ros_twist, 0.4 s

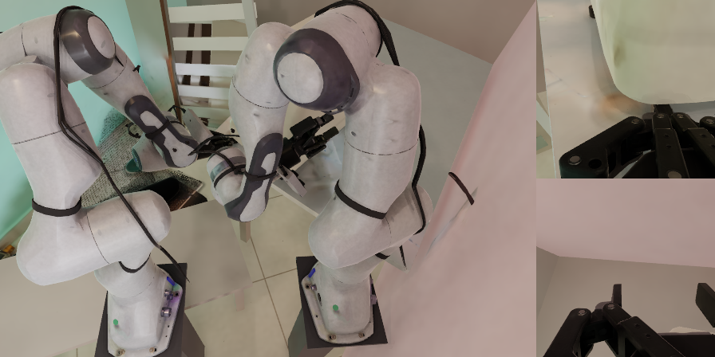R 297 -239 300, 30 -84 44, 21 -39 -89, 70. L 503 12 19, 50 -79 -34, -85 -53 1, 1. Camera -300 -9 916, 58 -7 -81, -7 -100 4

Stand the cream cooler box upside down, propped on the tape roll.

right_twist: {linear: {x: 0.000, y: 0.000, z: 0.000}, angular: {x: 0.00, y: 0.00, z: 0.00}}
right_gripper: {position: 0.070}
left_twist: {linear: {x: -0.030, y: 0.048, z: 0.001}, angular: {x: 0.00, y: 0.00, z: 0.00}}
left_gripper: {position: 0.000}
